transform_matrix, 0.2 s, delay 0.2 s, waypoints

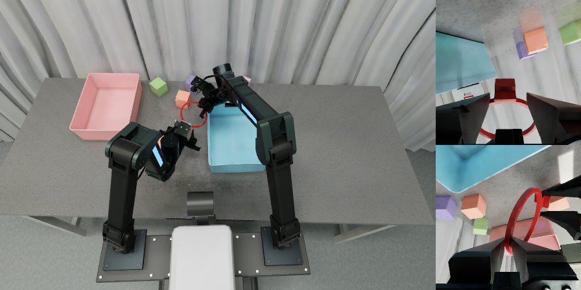R 494 9 222, 31 58 -76, -88 48 2, 9. L 440 73 134, 92 -28 -29, 36 89 27, 50. Camera -120 -28 993, 49 -3 -87, -3 -100 1
right matrix: -0.374 -0.876 0.305 0.494 -0.657 0.483 0.579 0.009 -0.655 0.016 -0.756 0.222; gripper: 0.009
left matrix: -0.181 0.358 0.916 0.440 0.353 0.893 -0.279 0.073 -0.918 0.272 -0.288 0.134; gripper: 0.050

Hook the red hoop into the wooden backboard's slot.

right matrix: -0.369 -0.879 0.301 0.492 -0.652 0.476 0.590 0.009 -0.662 0.021 -0.749 0.224; gripper: 0.000
left matrix: -0.188 0.359 0.914 0.420 0.357 0.892 -0.277 0.084 -0.915 0.274 -0.296 0.144
